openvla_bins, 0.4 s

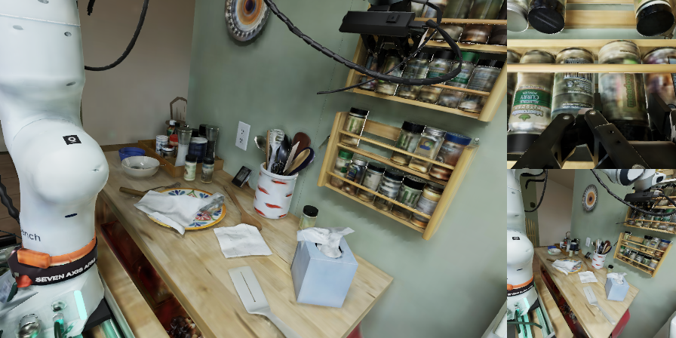R 339 -259 674, 38 55 74, -68 -38 63, 50. Camera 514, 17 -91 -37

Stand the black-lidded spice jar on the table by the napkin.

128 128 127 128 128 128 148
